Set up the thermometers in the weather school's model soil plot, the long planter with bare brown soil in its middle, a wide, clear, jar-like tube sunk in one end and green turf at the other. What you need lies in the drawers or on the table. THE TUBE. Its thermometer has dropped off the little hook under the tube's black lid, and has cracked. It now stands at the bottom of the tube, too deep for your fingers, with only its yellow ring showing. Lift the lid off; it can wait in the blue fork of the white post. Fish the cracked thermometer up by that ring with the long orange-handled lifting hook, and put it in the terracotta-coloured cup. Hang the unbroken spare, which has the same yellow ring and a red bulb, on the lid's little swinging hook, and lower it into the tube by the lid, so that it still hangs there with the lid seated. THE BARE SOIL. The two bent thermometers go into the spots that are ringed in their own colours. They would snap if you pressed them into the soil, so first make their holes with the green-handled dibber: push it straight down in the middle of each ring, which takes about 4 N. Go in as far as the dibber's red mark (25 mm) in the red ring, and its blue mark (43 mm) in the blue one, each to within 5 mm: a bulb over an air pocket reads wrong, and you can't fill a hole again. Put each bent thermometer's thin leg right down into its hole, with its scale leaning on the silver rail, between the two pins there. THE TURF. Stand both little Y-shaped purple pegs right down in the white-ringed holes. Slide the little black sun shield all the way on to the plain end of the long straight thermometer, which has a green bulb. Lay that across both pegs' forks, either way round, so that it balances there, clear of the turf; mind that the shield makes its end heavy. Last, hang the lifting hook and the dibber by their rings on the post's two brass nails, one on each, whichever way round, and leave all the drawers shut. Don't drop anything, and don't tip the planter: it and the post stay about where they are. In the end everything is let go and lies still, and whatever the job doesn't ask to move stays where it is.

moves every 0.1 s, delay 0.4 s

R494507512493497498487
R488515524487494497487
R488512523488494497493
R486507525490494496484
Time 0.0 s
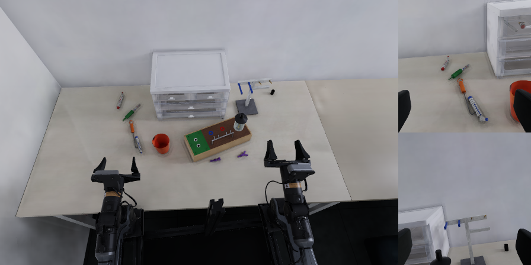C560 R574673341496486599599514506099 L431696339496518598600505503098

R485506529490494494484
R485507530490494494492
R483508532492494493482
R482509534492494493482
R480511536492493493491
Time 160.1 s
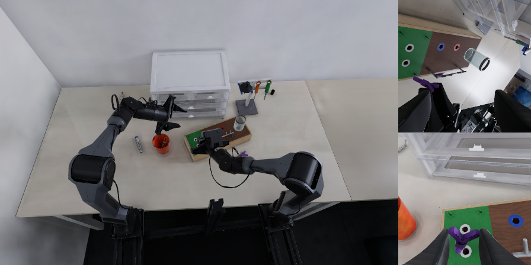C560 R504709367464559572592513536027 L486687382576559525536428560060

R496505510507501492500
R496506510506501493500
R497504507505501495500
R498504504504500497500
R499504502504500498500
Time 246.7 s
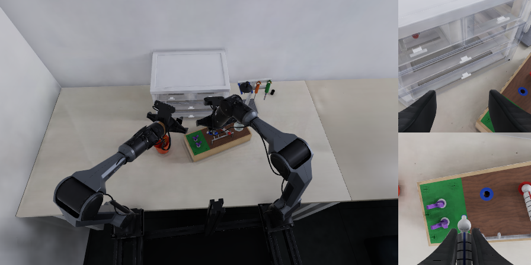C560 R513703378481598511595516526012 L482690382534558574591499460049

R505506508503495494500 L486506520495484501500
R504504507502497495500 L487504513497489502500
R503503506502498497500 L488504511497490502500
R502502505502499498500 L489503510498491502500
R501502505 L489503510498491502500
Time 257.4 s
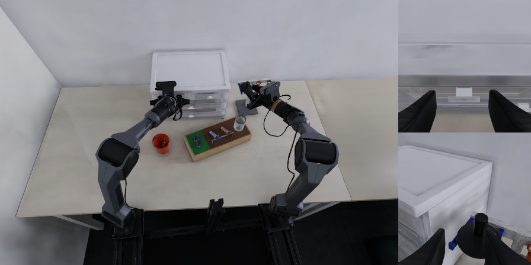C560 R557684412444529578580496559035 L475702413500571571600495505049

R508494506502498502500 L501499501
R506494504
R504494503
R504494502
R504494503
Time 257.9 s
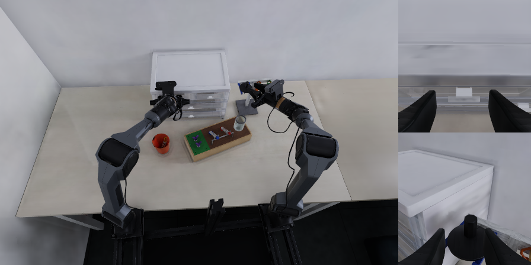C560 R560684414439526575577497564035 L475702413500571571600495505049

R504494503
R504495503
R504495502
R504495502
R504495502
R504495502
R504495502
R504495502
R503496502
R501497502
R501498501
R501498501
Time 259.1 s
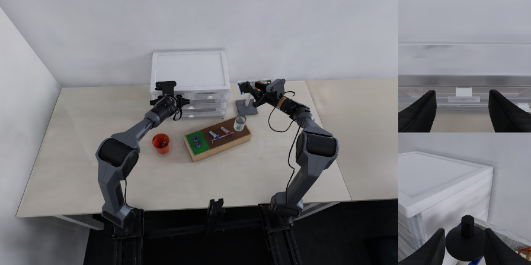C560 R560684415438525574576497565035 L475702413500571571600495505050

R500498501
R501498501
R501498501
R500498501
R500498501
R500498501
R500498501
hold
L501500501501500500460
L501500501501500500460
L501500501501500500465
L500500501500500500473
L500500501500500500473
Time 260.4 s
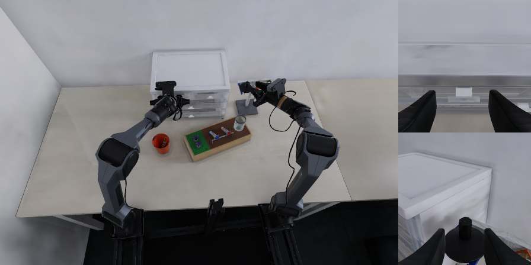C560 R561683415438525574576497565035 L475702413500571571600495505042

L500500501500500500473
L500500496
L500500492
L500500483
L500501475
L499501464
L499501456
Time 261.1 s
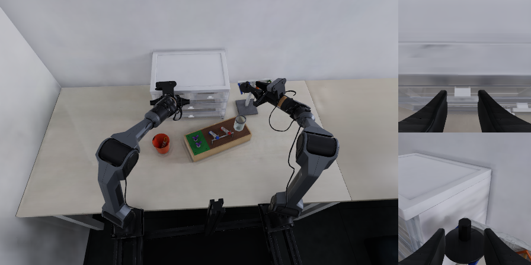C560 R561683415438524575576497564035 L476702413501570571600495504028

L499501464
L499501463
L500501458
L500501464
L500501461
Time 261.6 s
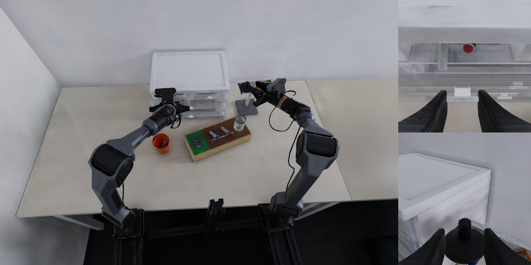C560 R561683415438524575576497564035 L476702403501570572600495503028

L500501457
L500501463
L500501464
L500501465
L500501464
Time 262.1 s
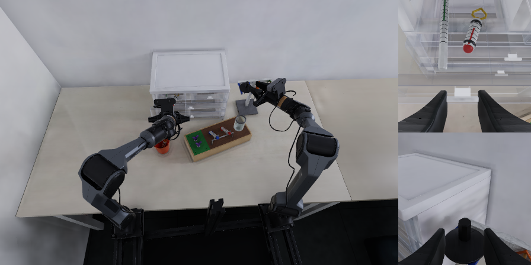C560 R561683415438524575576497564035 L476702391501570572600495503028

L500501474
L500501477
L499501479
L499501479
L499501481
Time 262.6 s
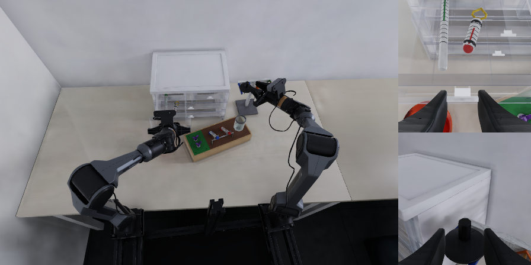C560 R561683415438524575576497564035 L477702378501570572600495504028

L499501483
L499501484
L499501484
L499501484
L499501486
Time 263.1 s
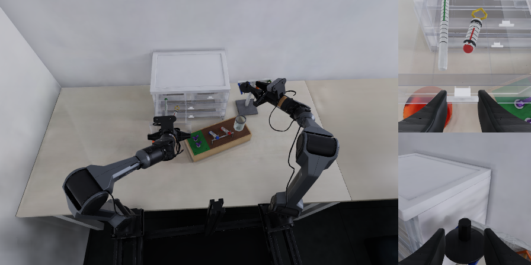C560 R561683415438524575576497564035 L477702372501570572600495504028

L499501490
L499501492
L499501493
L499501494
L498501494
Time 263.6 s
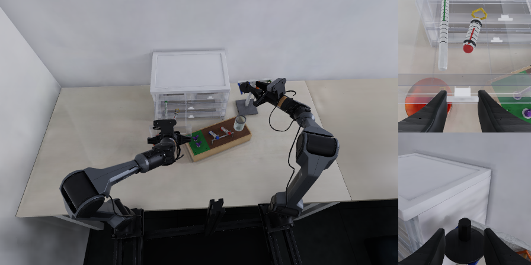C560 R561683415438524575576497564035 L477702369501570572600495504028

L498501494
L499501494
L499501494
L499501494
L498501494
L498501494
L498501495
L498500496
L499500496
L498501497
L498500497
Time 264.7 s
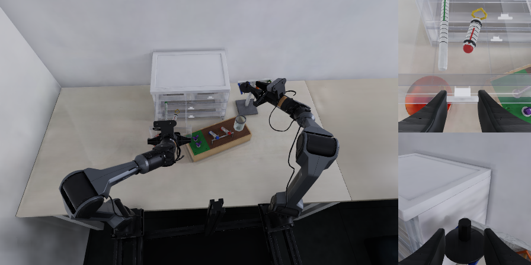C560 R561683415438524575576497564035 L477702368501570572600495504028

L498500498
L498501498
L498500498
L498500498
L498501498
L498500498
L498500498
L498501498
R495504508 L498501498499499501521
R490508515502500501500 L498501498499499501521
R488510517 L499486495499500501517
R490512516 L496471493
R492510513 L495460496500498500500
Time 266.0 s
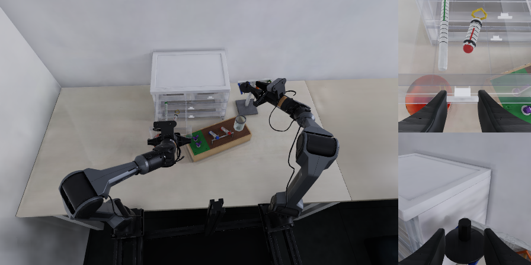C560 R561683416438524575576497564035 L478702368501570572600495504030

R494509512 L492457500500497499500
R496507509 L490468502499496500500
R498505505 L490474511495498501489
R500503502 L489476520492499503489
R501502501 L490484518492500503494
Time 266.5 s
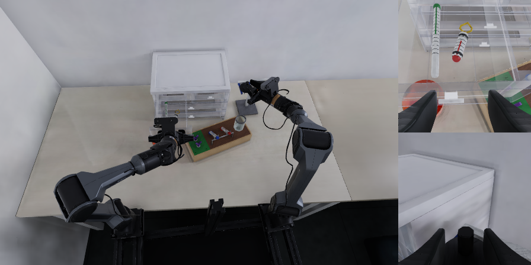C560 R556686421437522575576497565035 L481692366506568573600491500048

R501502501 L492496519489504506494
R501502501 L493506521486508508494
L494513525483513509490
L495518525483516508493
L496517515486511505500
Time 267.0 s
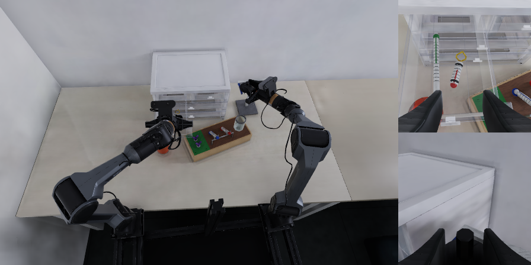C560 R555688422438522575576497565035 L481678372510570571599489497037

L496521508488507504500
L496523504489503503500
L496525503490502504500
L495523503490502504500
L494520502491501503500
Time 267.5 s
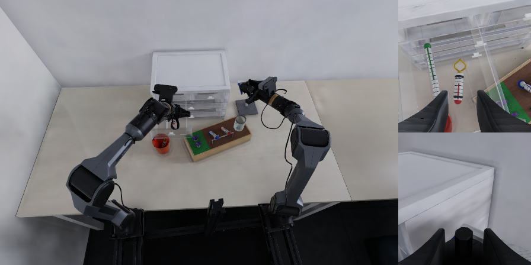C560 R555688423438523575576497564035 L481681382516581557598494481026

L494517501492501502500
L495515500493500502500
L495514500493500502500
L495514500493500502500
L495514499493500502500
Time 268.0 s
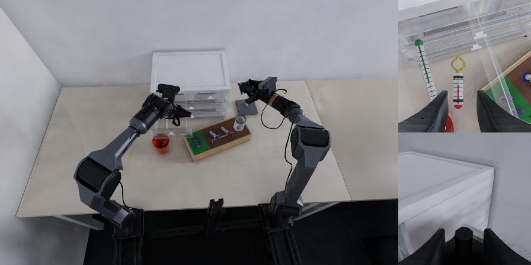C560 R555688423438523575576497564035 L481688385516585549597495476026

L494512498494499502500
L494509497495499501500
L494506496495499501500
L494506496495499501500
L495506496495498501500
